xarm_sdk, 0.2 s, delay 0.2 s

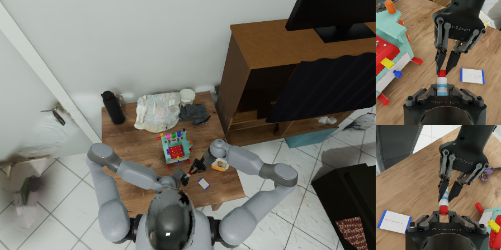R 360 -65 95, -19 51 -84, 55 77 34, 18. L 338 -45 88, 45 -36 -82, -64 -77 -1, 20. Camera -81 -37 1403, 52 0 -86, 3 -100 2
right.set_servo_cartesian([360.1, -65.4, 94.8, 158.1, -25.3, 154.2])
right.set_gripper_position(152)
left.set_servo_cartesian([338.5, -45.2, 87.9, -179.4, -35.2, -40.4])
left.set_gripper_position(163)

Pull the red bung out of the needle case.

right.set_servo_cartesian([366.9, -72.1, 96.7, 157.9, -25.6, 154.5])
right.set_gripper_position(0)
left.set_servo_cartesian([338.2, -45.7, 88.1, -179.5, -35.2, -40.3])
left.set_gripper_position(0)
